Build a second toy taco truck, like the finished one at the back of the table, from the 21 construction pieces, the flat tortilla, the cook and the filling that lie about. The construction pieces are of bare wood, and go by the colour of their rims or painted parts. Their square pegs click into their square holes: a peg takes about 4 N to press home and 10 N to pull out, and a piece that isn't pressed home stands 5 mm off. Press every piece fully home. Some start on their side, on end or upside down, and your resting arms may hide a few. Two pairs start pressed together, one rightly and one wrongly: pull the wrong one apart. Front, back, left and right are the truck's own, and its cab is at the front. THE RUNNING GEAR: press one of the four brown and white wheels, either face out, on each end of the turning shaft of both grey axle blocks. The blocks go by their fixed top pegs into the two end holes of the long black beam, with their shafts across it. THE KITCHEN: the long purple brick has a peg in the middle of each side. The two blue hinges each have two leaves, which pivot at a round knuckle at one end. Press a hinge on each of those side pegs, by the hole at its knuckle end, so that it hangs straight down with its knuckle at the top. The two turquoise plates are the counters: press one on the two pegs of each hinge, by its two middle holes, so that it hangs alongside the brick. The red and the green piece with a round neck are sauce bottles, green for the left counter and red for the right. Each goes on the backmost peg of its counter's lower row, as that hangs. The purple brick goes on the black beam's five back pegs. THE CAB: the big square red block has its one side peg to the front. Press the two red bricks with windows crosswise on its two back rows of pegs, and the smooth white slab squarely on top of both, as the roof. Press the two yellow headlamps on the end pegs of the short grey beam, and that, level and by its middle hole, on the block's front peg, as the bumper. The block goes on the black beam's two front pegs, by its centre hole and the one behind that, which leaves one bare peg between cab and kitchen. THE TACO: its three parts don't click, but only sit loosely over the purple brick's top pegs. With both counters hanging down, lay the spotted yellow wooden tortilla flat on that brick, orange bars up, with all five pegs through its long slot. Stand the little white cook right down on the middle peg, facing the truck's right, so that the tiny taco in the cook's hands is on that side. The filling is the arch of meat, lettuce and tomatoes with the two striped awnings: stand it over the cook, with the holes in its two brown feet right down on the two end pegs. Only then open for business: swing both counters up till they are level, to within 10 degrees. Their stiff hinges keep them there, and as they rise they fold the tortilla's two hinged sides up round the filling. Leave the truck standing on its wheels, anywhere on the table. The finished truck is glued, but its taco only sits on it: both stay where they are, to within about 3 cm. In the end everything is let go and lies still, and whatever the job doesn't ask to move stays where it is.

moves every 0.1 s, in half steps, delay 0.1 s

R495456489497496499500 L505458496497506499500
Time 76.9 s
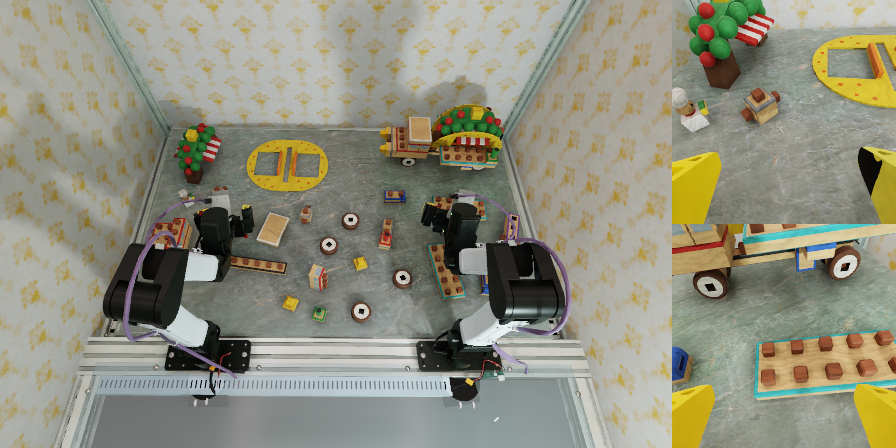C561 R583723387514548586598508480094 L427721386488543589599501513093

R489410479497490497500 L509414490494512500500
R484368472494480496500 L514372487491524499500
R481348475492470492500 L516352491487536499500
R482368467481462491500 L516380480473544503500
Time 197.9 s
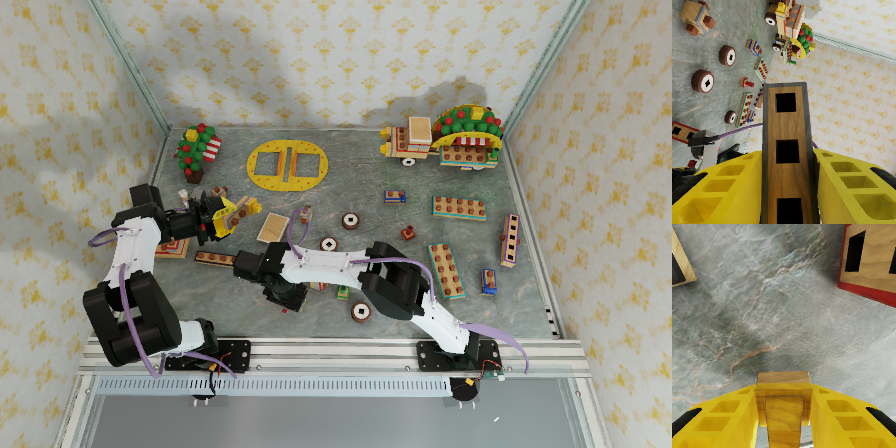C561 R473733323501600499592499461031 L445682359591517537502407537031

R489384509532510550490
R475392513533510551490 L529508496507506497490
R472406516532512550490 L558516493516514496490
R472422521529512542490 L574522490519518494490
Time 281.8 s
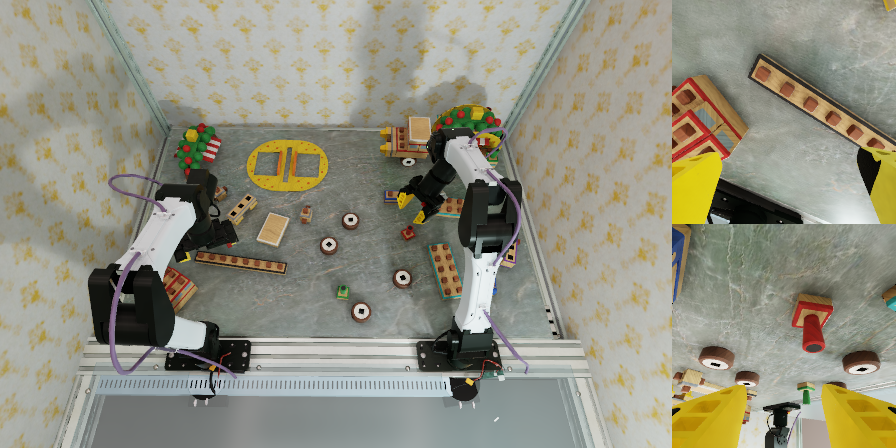C561 R553718379458586473559504420050 L424712351488599502590510542092

L557492558504536494500
L551490554506532493500
L555492557506534493500
L558494560505536491500
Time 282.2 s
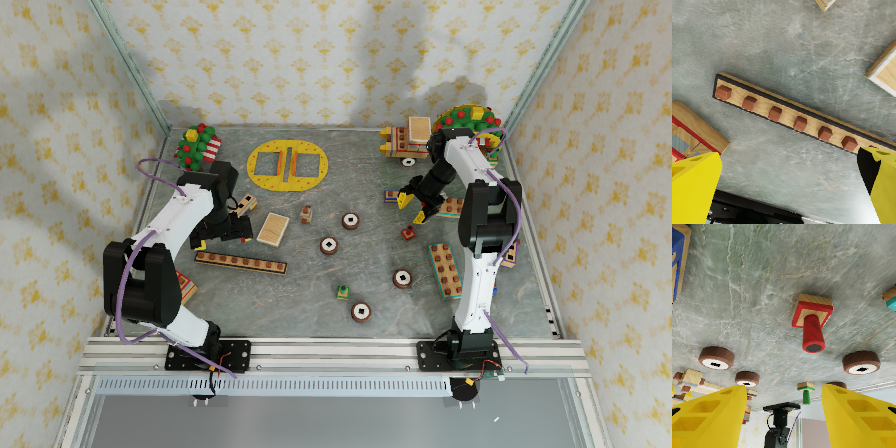C561 R553718379458586473559504420050 L431714357490599500596510526092

L552492556506532493500
L556498556505536491500
L559500558503538492500
L553496554505534491500
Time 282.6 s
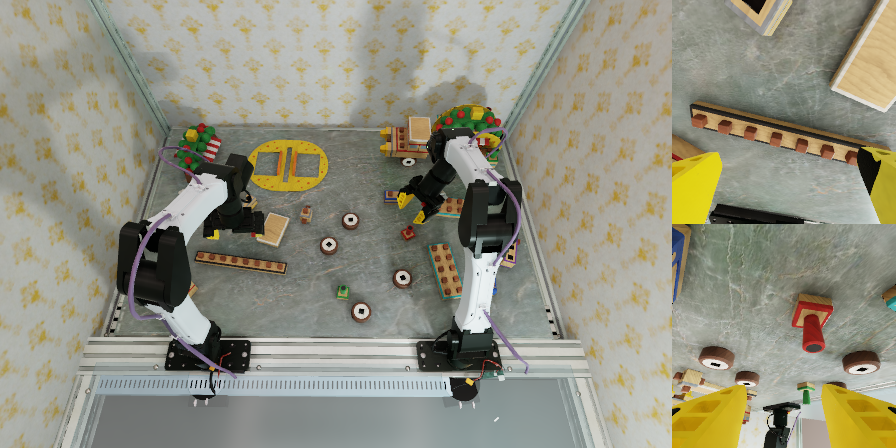C561 R553718379458586473559504420050 L439716363492600498599508510092

L558502556503536492500
L558504554502538490500
L554502551503534492500
L548508541501532491500
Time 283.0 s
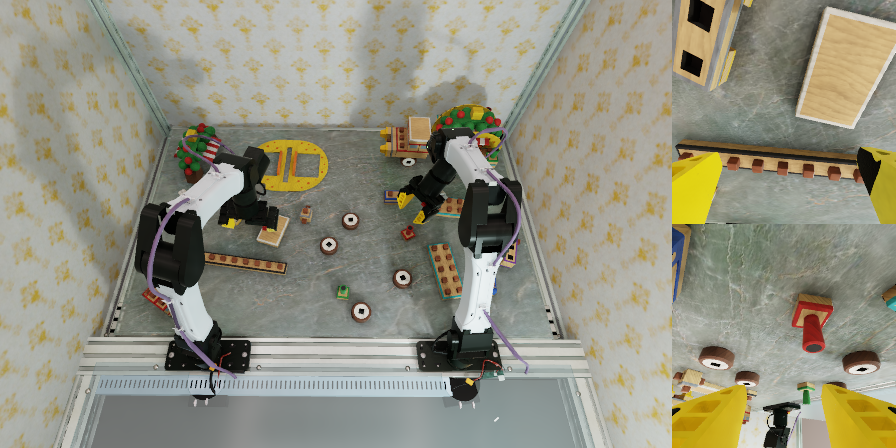C561 R553718379458586473559504420050 L447720371494600497600506493092

L539508536503530492500
L536510535503528492500
L533508532505524491500
L530504531505522491500
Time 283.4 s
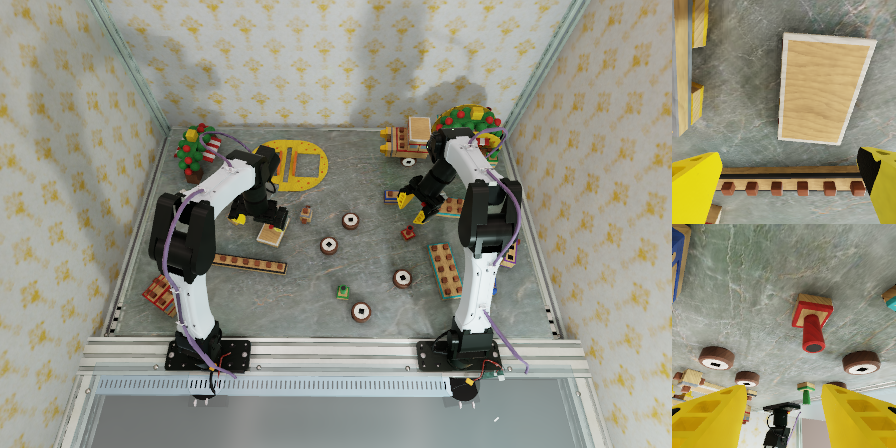C561 R553718379458586473559504420050 L451724374495600494598504480092

L524494527508516492500
L518494523508510492500
L516498517508506494500
L513502516508504494500
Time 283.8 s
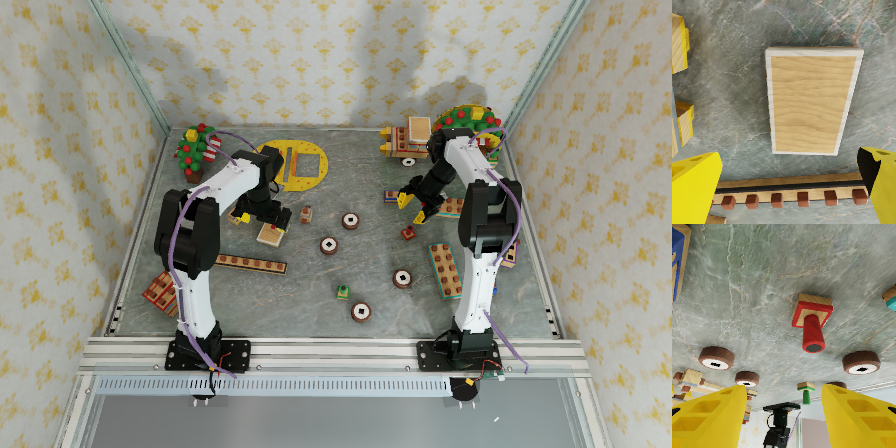C561 R553718379458586473559504420050 L453726376495600494596503474092

L513508514507504495500
L511514511505504496500
L509512505503504497500
L508508503503504497500
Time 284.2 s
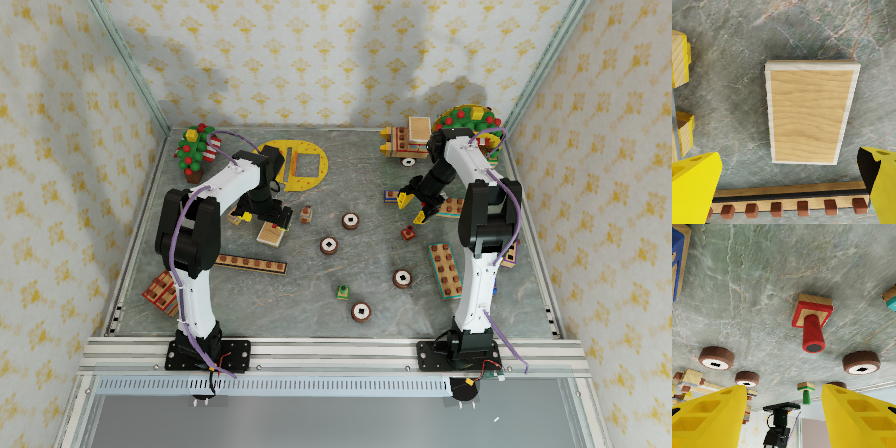C561 R553718379458586473559504420050 L454727377496600496596503474092

L508502503503504497500
L508498503503504497500
L507498501
L507498501
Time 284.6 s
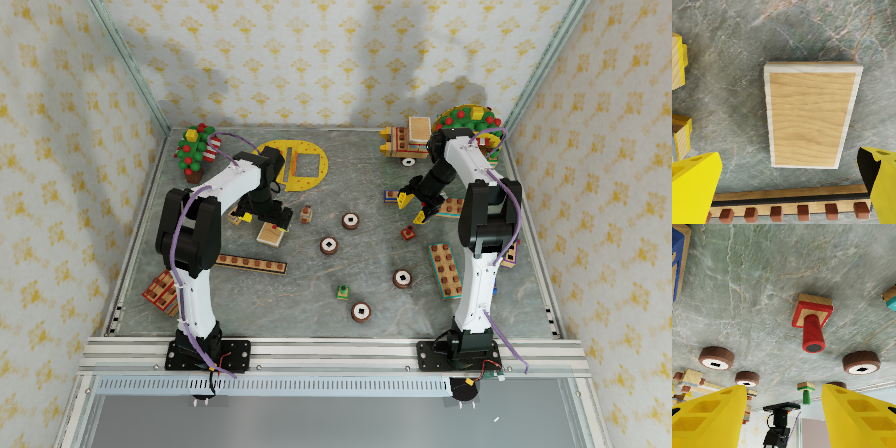C561 R553718379458586473559504420050 L454728377496600496596503473092

L507498501
L505498502
L503496501
hold
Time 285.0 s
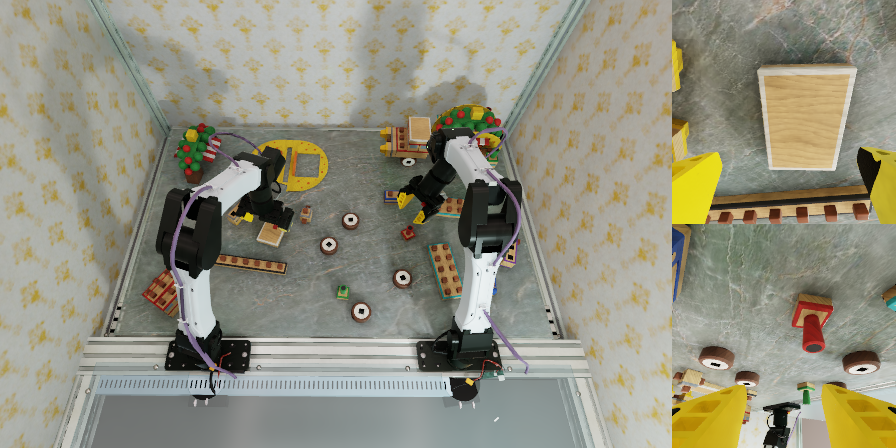C561 R553718379458586473559504420050 L454728378497600497596502472092

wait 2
L500496500
L500496500
hold
L501496502
L510508502503502497500
L519518503502502495500
L523522503502504495500
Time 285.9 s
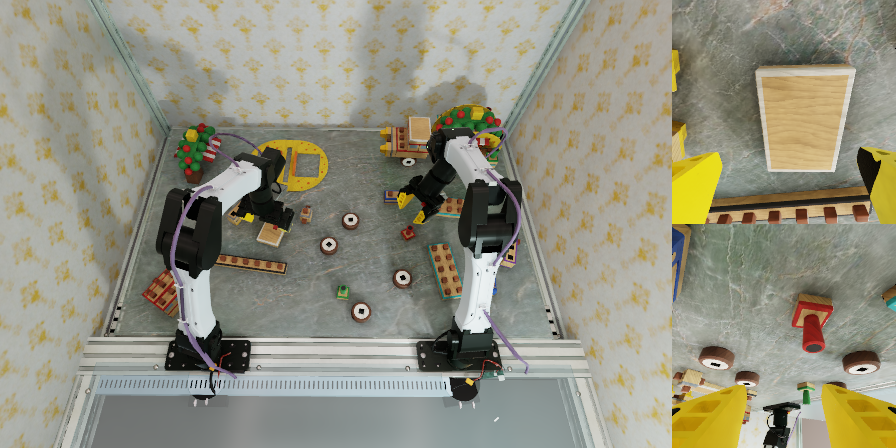C561 R553718379458586473559504420050 L455729377498600497596501471092

L518524506
L509528505
L502532504
L499532503
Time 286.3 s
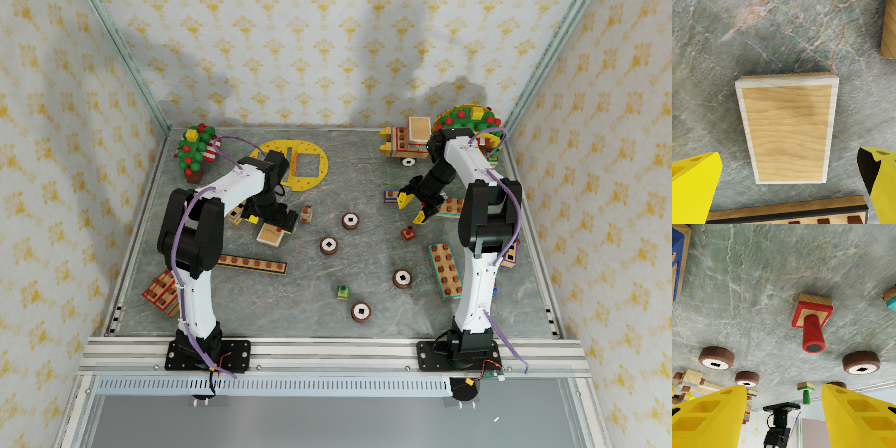C561 R553718379458586473559504420050 L457731378500600499595500470092

L499532503
L498534501
L498536501
L498532501
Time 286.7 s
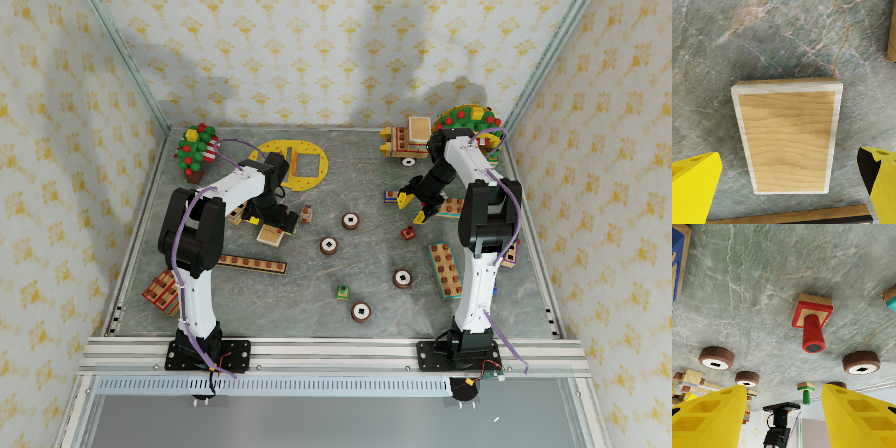C561 R553718379458586473559504420050 L458733378500600499595499470092

L498526501
L498522501
L497520499
L497518499
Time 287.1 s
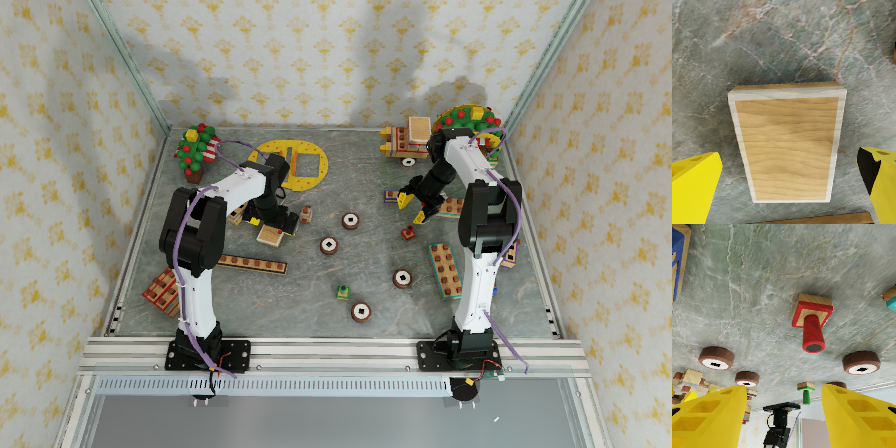C561 R553718379458586473559504420050 L458734378500600500595499470092

L497520497
L497516497
L497508499
hold
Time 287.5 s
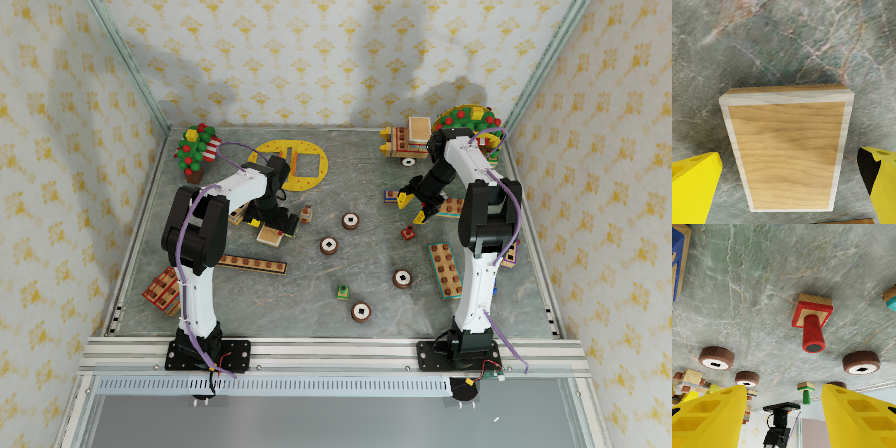C561 R553718379458586473559504420050 L458736378500600498595499470092

hold
L500500500500500500460
L500500500500500500460
L500500500500500500460
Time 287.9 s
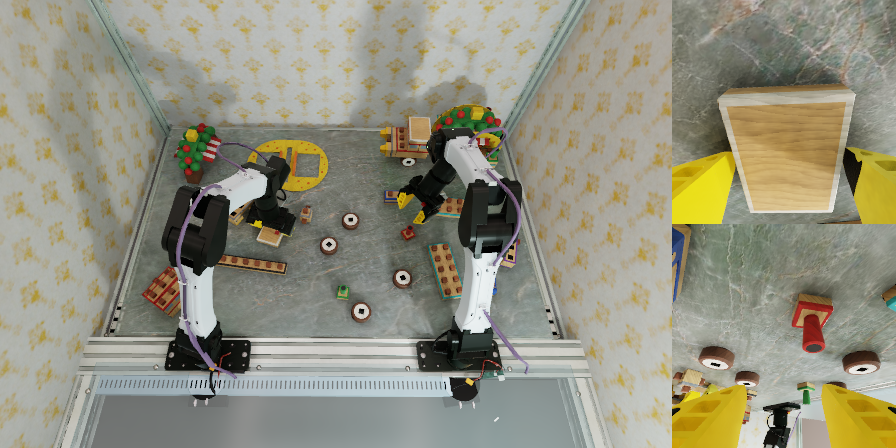C561 R553718379458586473559504420050 L458737378500600498595499470068

L500500500500500500460
L500500500500500500460
L500500500500500500460
hold
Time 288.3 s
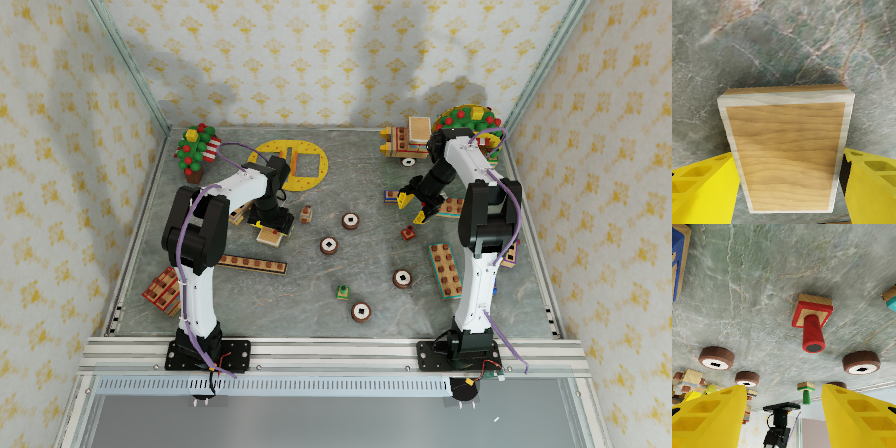C561 R553718379458586473559504420050 L458737378500600498595499470063

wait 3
L500484500
L500468500
L500452500
L500436500
L490398491502504499490
L478364479502506499490
L450348454502510499490
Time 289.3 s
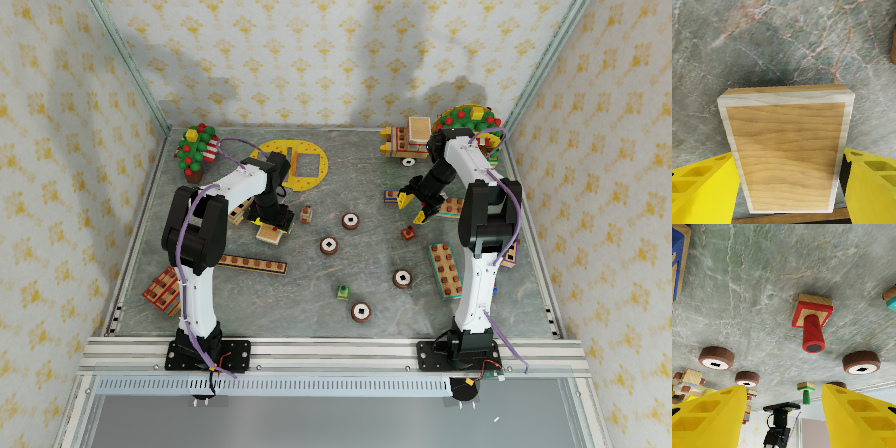C561 R553718379458586473559504420050 L458732378499600496595499469063

L453374461504506498490
L433386444500508500490
L430418436496508502490
L423430426494510502490
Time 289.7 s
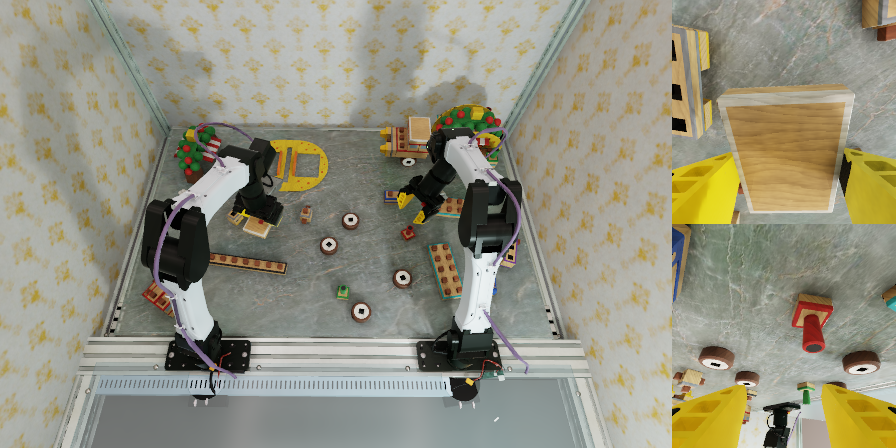C561 R553718379458586473559504420050 L451715374501600500594499465063

L421436421496510502490
L443450437496508502490
L444456439498508501490
L440462436498508501490
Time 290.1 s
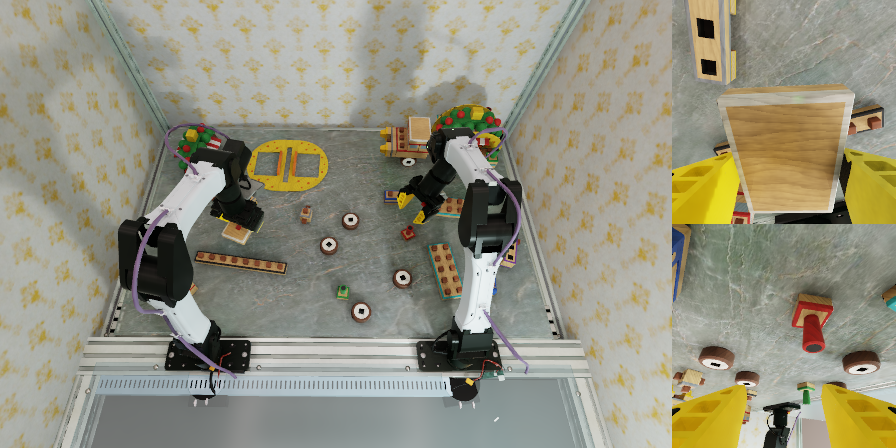C561 R553718379458586473559504420050 L441709366501600499592499462063

L427462425496508502490
L444462439498508501490
L446466440498510501490
L442472435498512501490
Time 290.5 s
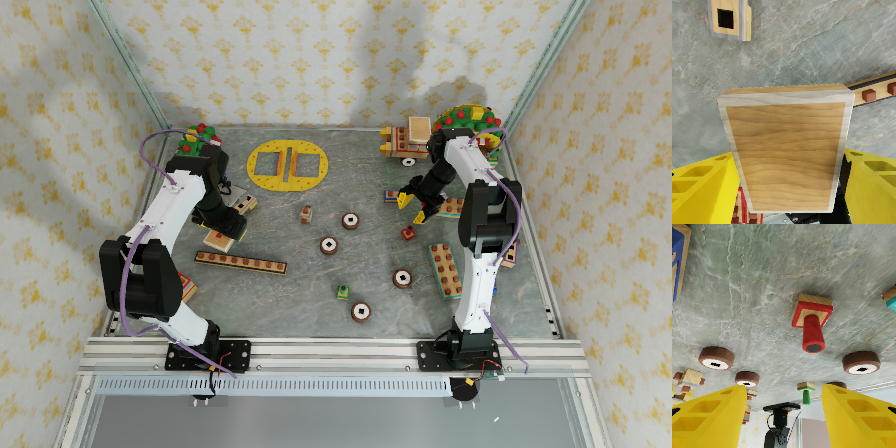C561 R553718379458586473559504420050 L432706359500600499592499460063

L429474424498510501490
L447472436498508501490
L449476437500510500490
L446482434498512501490
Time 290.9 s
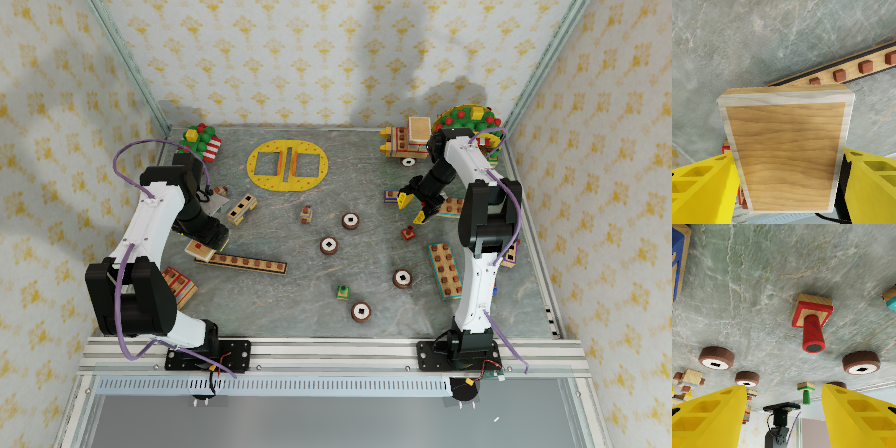C561 R553718379458586473559504420050 L422704352500600499590499457063

L432486422496510502490
L452482438498510501490
L455486439498514501490
L450492434498514501490
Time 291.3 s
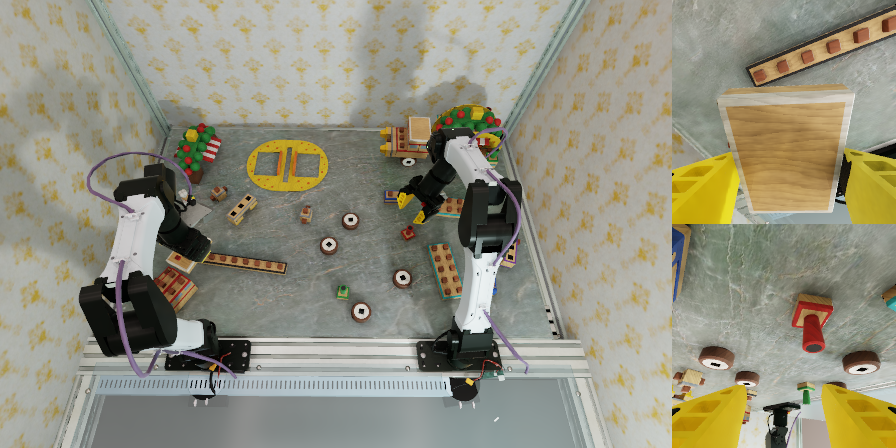C561 R553718379458586473559504420050 L413704345501600499589499455063

L437498422498512501490
L457492440498512501490
L472496453501514502490
L479502461498514501490
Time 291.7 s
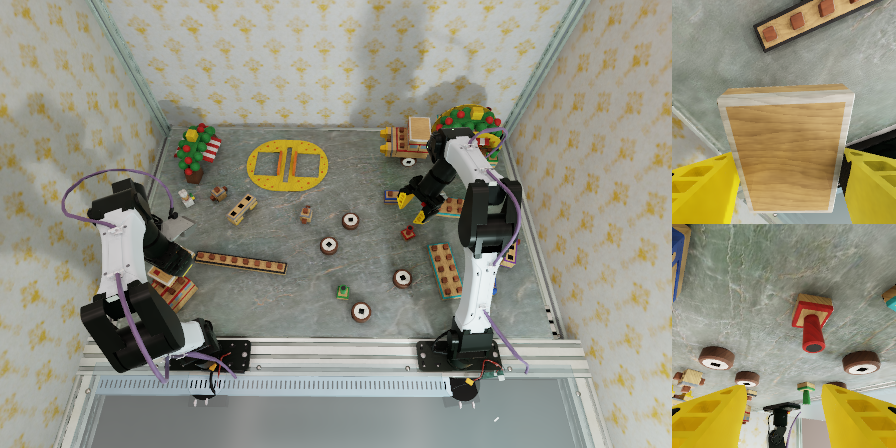C561 R553718379458586473559504420050 L404705337501600498588499453063

L476508458500510500490
L472506464503508503490
L472506469506510504490
L471506473507510506490
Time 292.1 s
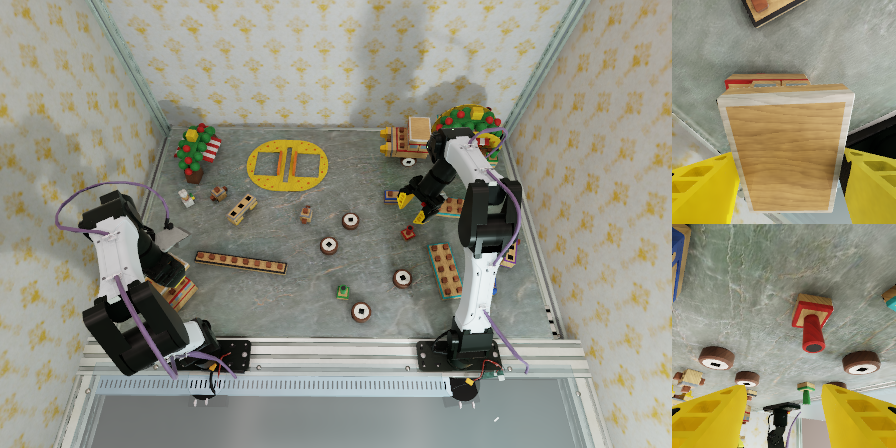C561 R553718379458586473559504420050 L400708331503600495587495450063

L478500483507508506490
L485504491507506506490
L492508497507504506490
L496510495504502505490
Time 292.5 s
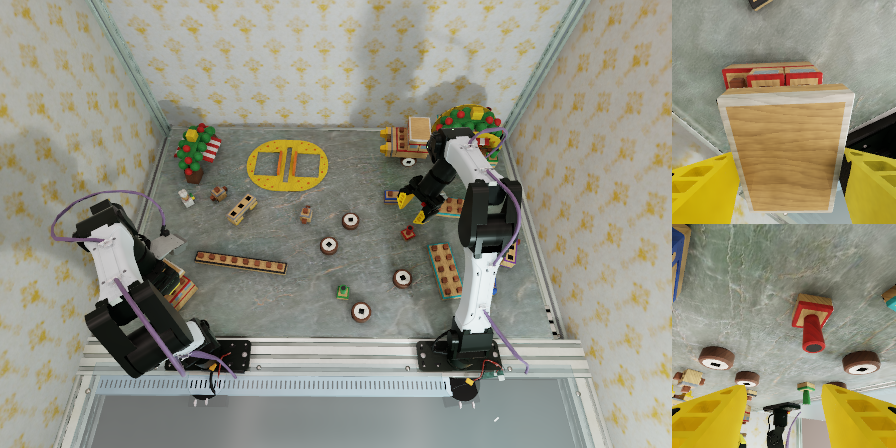C561 R553718379458586473559504420050 L397711329502600496585496447063

L495502498504500505490
L494500500507498506490
L495504498506498504490
L497510497504498505490
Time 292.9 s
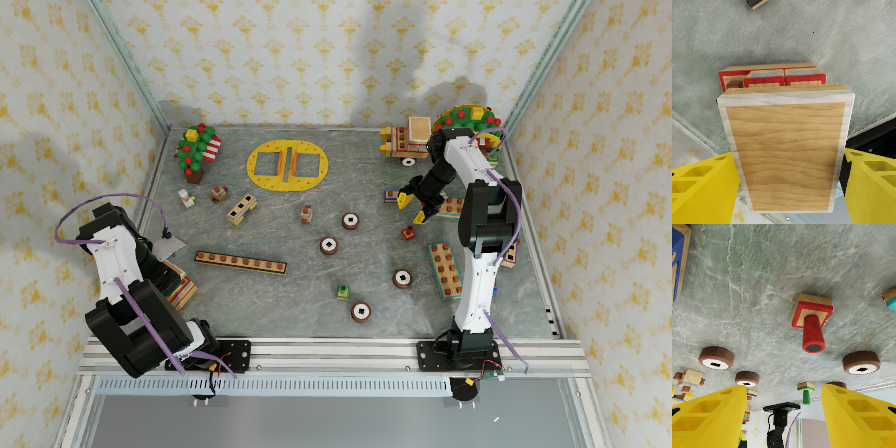C561 R553718379458586473559504420050 L397713329502600496584496446063

L497508497504498505490
L496502500504498505490
L496496500504498505490
L496494500504498505490
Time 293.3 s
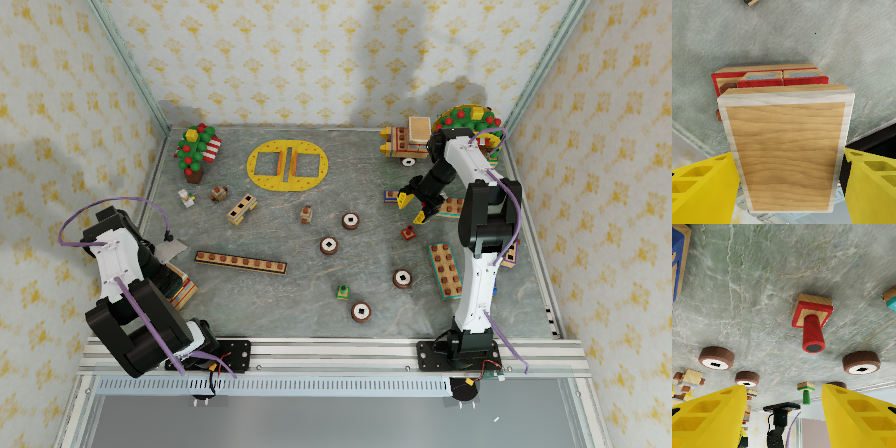C561 R553718379458586473559504420050 L397716329502600496584496446063

L497494497
L498494496
L498492496
L498492496
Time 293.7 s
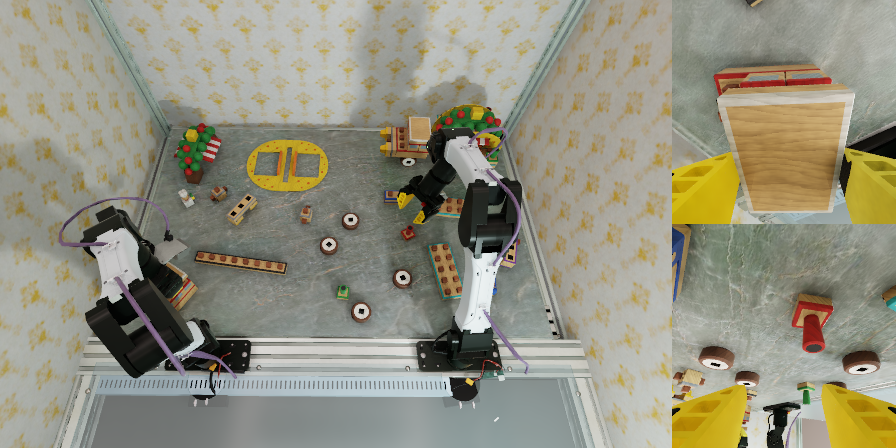C561 R553718379458586473559504420050 L397716329502600497584497446063

L497492497
L498496496
L498498496
L498500496
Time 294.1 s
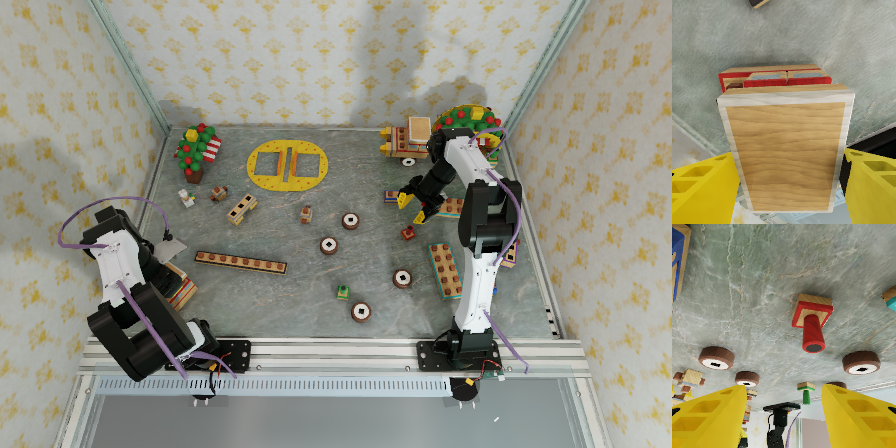C561 R553718379458586473559504420050 L397715329501600498584499446063

L498500496
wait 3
L500506496503500503490
L500510494506500504490
L498510496507500506490
L493504505506502504490
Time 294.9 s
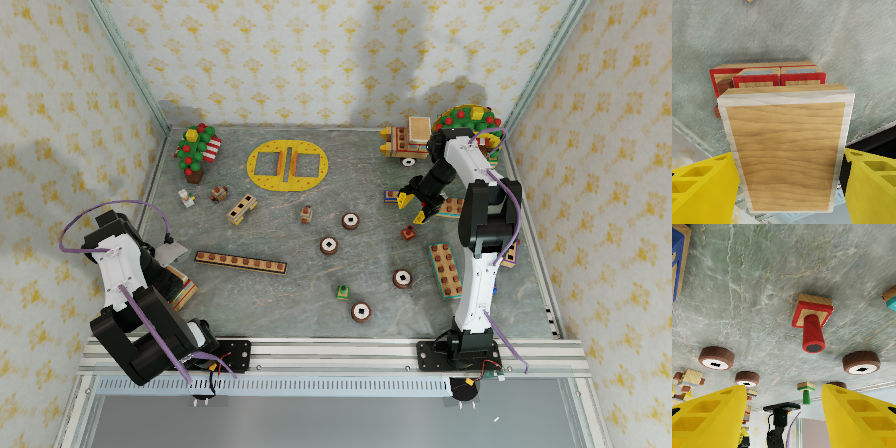C561 R553718379458586473559504420050 L398716327500600499585499447063

L492500512506502504490
L492500512
L493500509
L495500509
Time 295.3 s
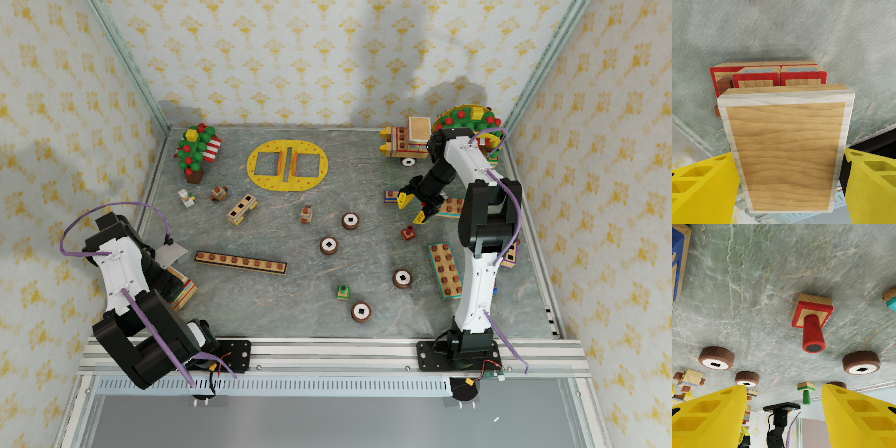C561 R553718379458586473559504420050 L397716327499600500585501448063

L496500506
L498500505
hold
hold
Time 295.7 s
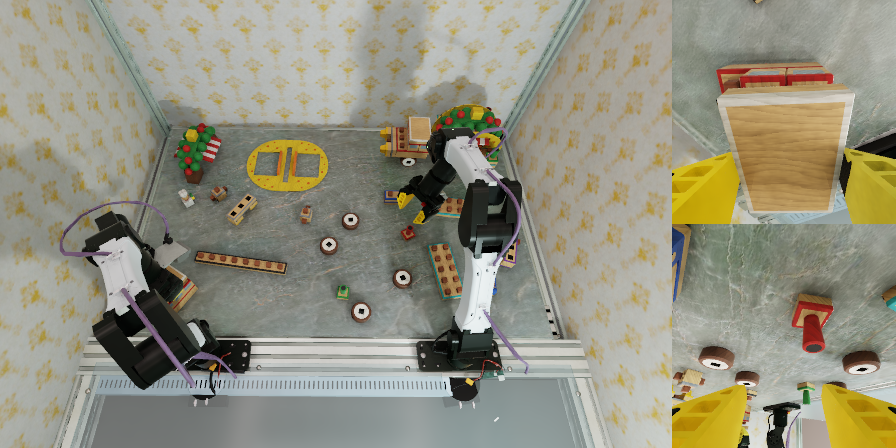C561 R553718379458586473559504420050 L397716328498600502585502447063

hold
hold
L501500502497502499490
L502500504
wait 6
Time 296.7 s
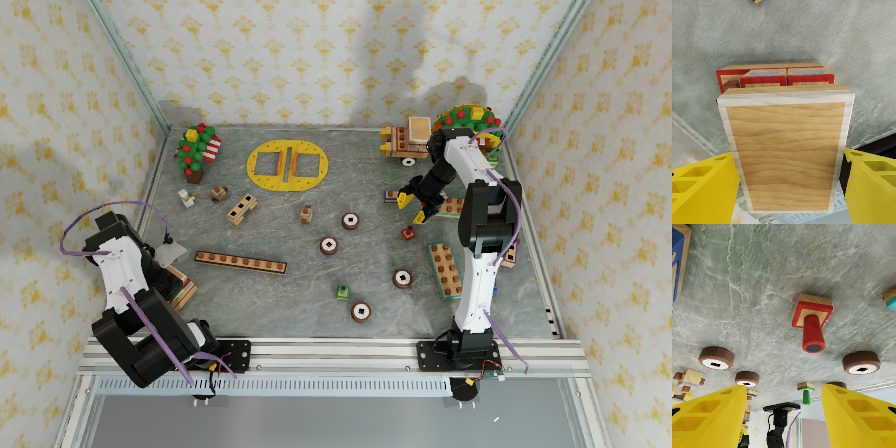C561 R553718379458586473559504420050 L397717328499600501585502447063

L499496503
L499496503
L499496503
L499496503
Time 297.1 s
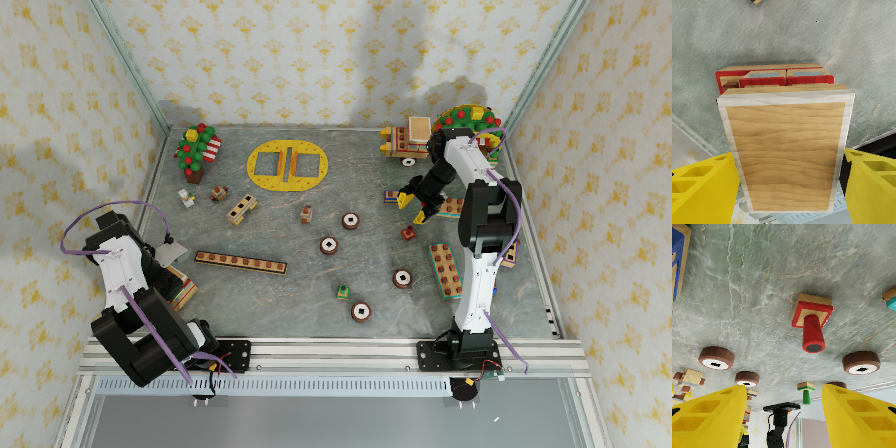C561 R553718379458586473559504420050 L397717328499600501584501447063

hold
hold
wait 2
L503506497496500495490
L502512495493500494490
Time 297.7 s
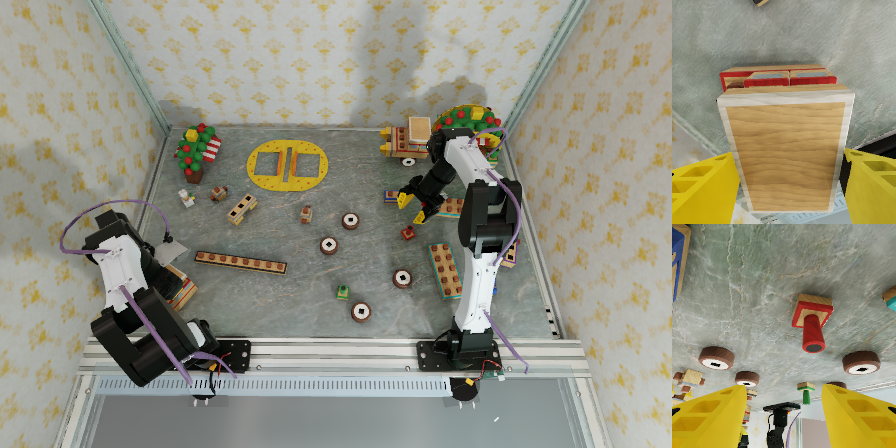C561 R553718379458586473559504420050 L396716329499600501584502446063

L504518494490500491490
L503516492491500493490
L502510495493500494490
L501506497
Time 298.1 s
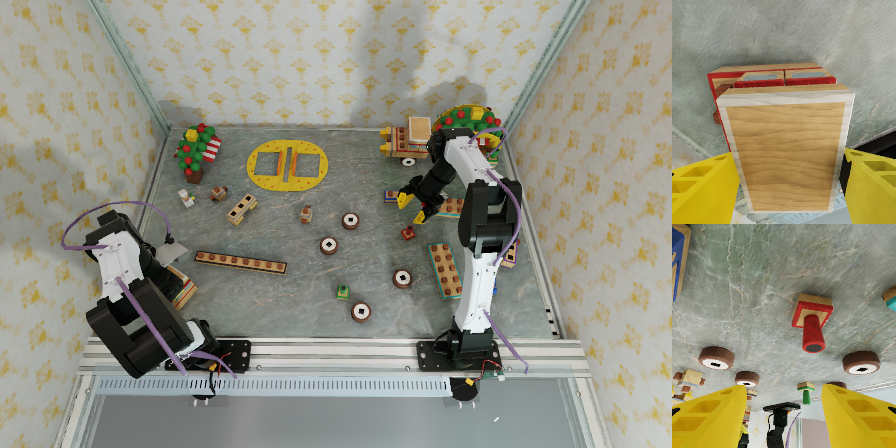C561 R553718379458586473559504420050 L397718328502600496584496446063

L502506495497500497490
L502508495494500496490
L502508495494500496490
L502508495
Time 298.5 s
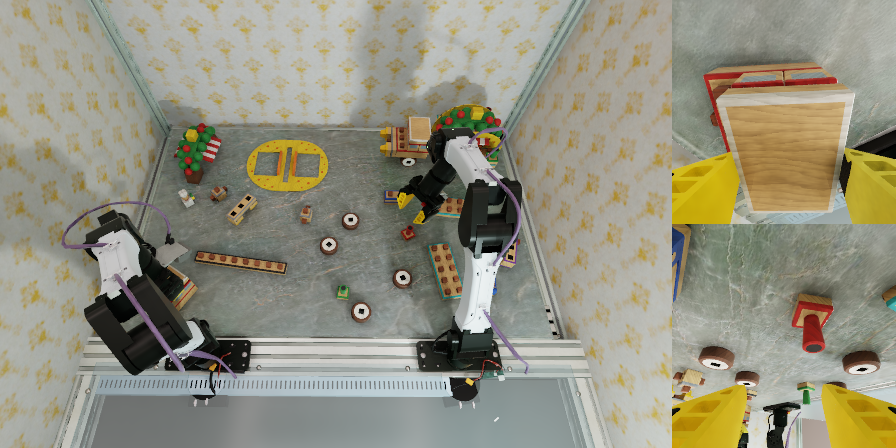C561 R553718379458586473559504420050 L397719328503600495584495447063

L502508495
L502508495
L502508495
L502508495
L502508495
L503506497
L503506497
L502506495
L502506495
L503506497
L502506495
L507514491501500502490
L511524485502500504490
L514530481499500503490
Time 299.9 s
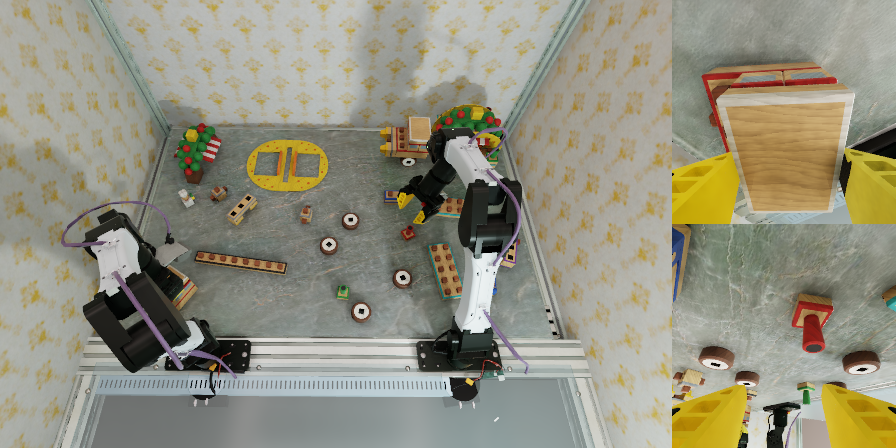C561 R553718379458586473559504420050 L397719328503600494584494447063

L518534477495500498490
L522538471488500492490
L525544466485500489490
L528546464484500487490
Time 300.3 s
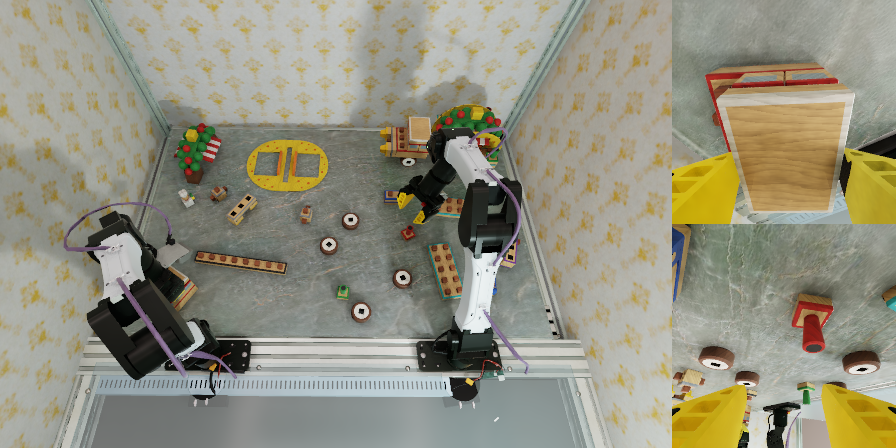C561 R553718379458586473559504420050 L397719328500600497584498446063

L530548459481500486490
L535552455479500485490
L539556449475500482490
L541558443473500481490
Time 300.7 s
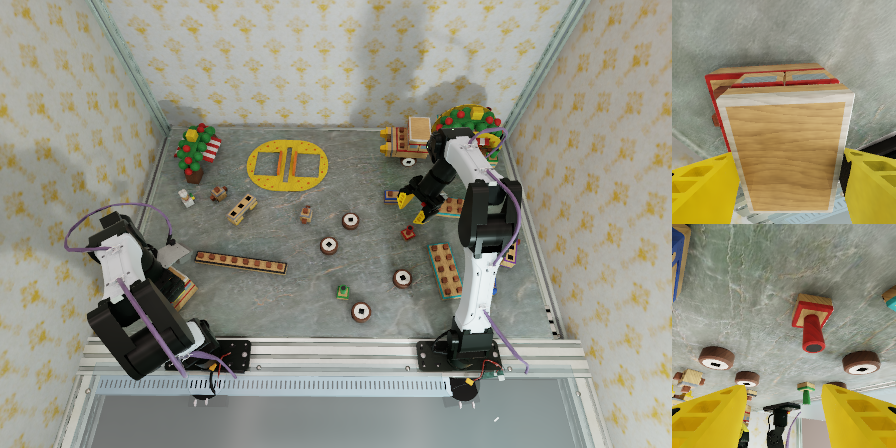C561 R553718379458586473559504420050 L397720328500600497584498446063

L545562437471500478490
L549562431468500476490
L500500500500500500490
L500500500500500500490
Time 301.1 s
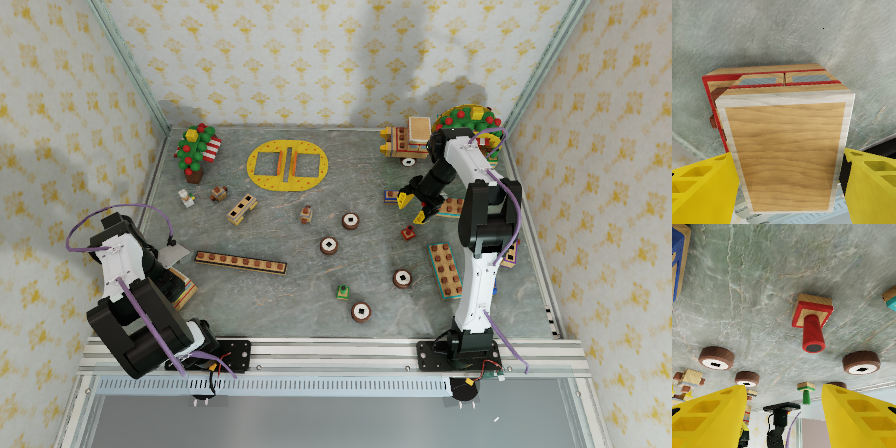C561 R553718379458586473559504420050 L397721328500600497584498446063

L497496503
hold
hold
hold
hold
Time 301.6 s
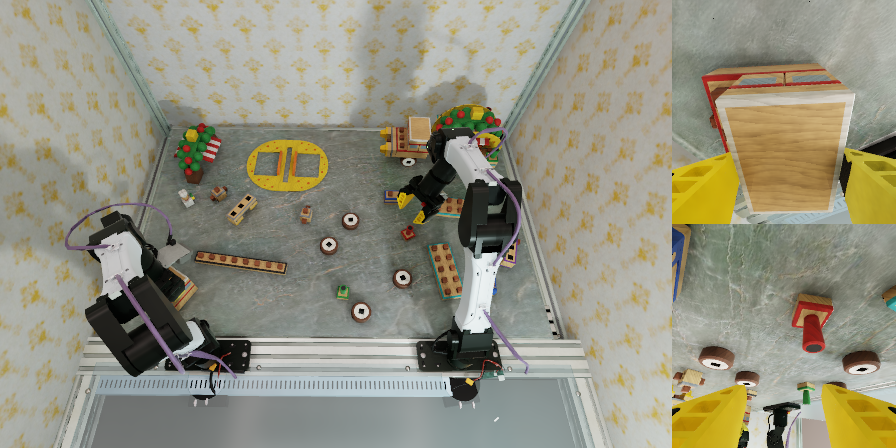C561 R553718379458586473559504420050 L397720328501600496584497446063

hold
L498502501500500500520
L498502501500500500520
L498502501500500500518
L499498503
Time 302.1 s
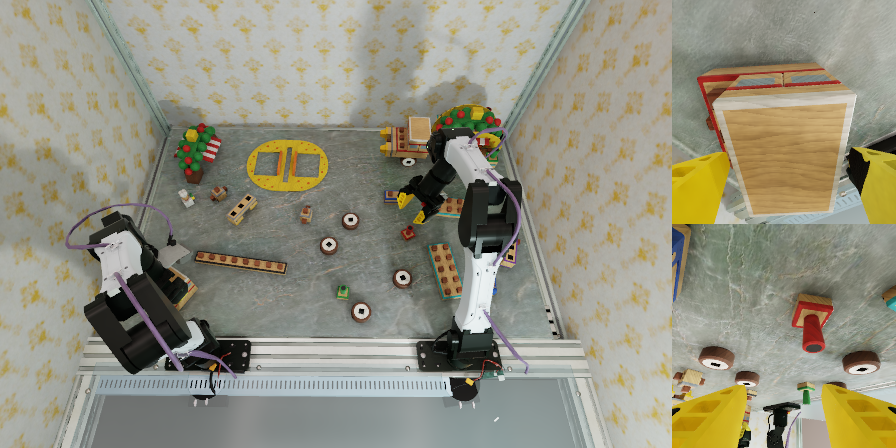C561 R553718379458586473559504420050 L397721328502600494584495446081

L499496503
L499496503
L499474503
L499452503
L498430505
L502418499
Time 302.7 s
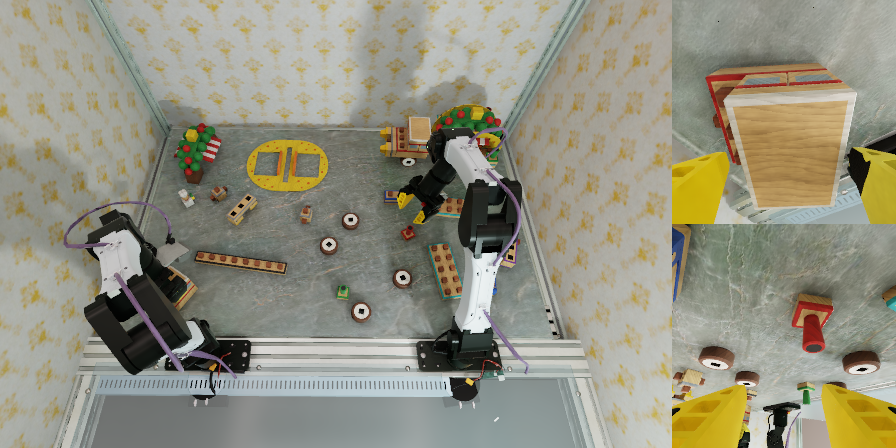C561 R553718379458586473559504420050 L396718329500600496584498446082

L521430513508500488500
L540442527518500477500
L555466548528502469500
L566480568537502465500
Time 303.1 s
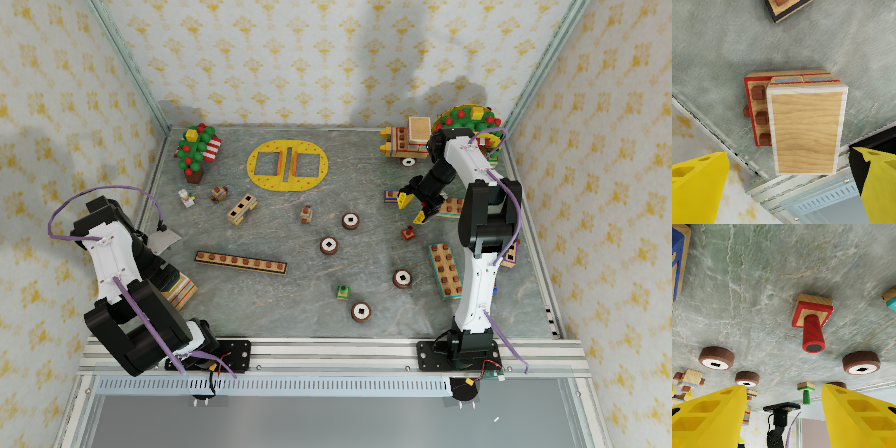C561 R553718379458586473559504420050 L396709334502600503584500446082

L554486555530500472500
L551494570536498472500
L550500581540496470500
L542502569535498474500
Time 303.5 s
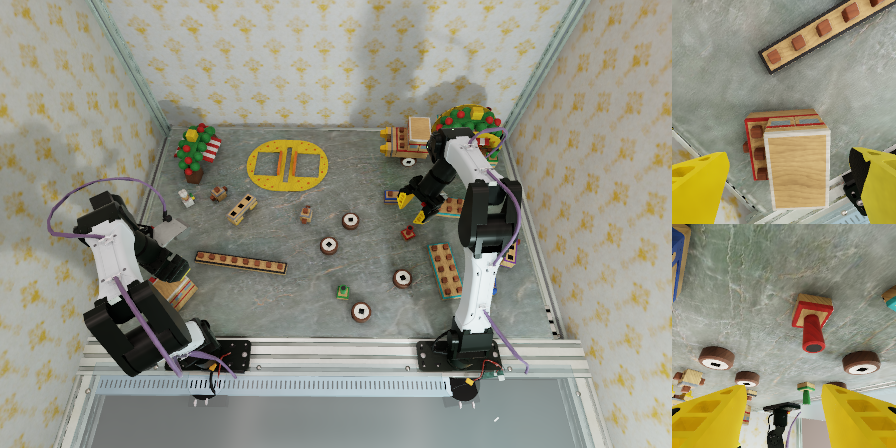C561 R553718379458586473559504420050 L402708341513598515583497445082

L545506575536498472476
L548508582541496469476
L542508569534498473487
L543508577538498471500
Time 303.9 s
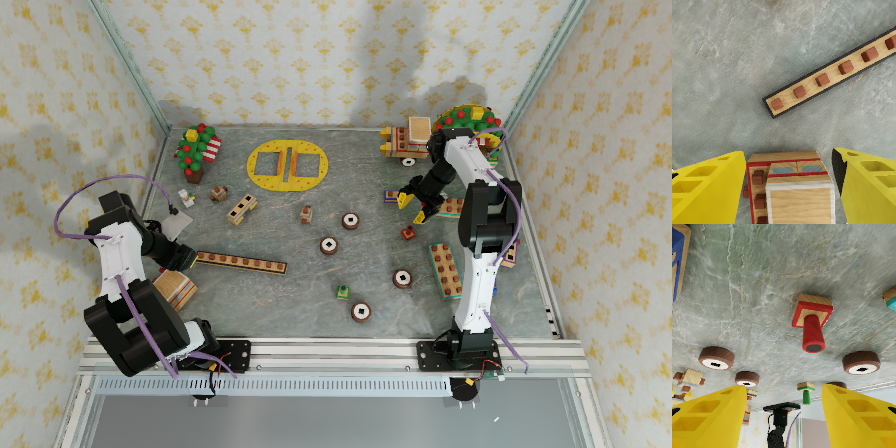C561 R553718379458586473559504420050 L408711349523593528583496444058

L544506590544498471500
L539506572535498474500
L541506581538500471500
L543504591543498469500
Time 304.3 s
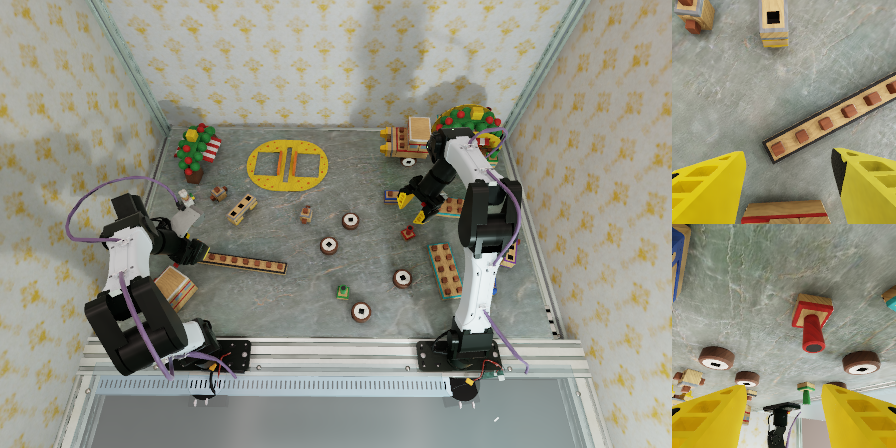C561 R553718379458586473559504420050 L413714357531586541583496444058

L537504573536500472500
L542504578540500470500
L540498589546500470500
L537498573539502475500
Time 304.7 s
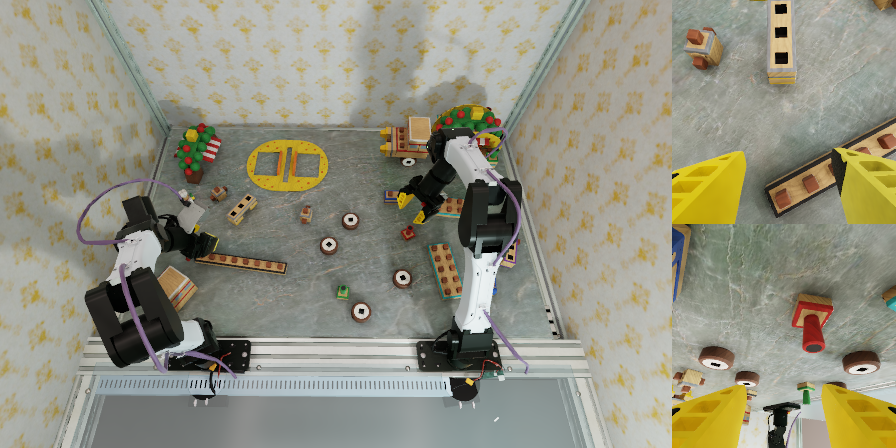C561 R553718379458586473559504420050 L417718366539576553583495445058

L537496573539502475500
L534486575542502476500
L537492571542504476500
L528486556533504480500
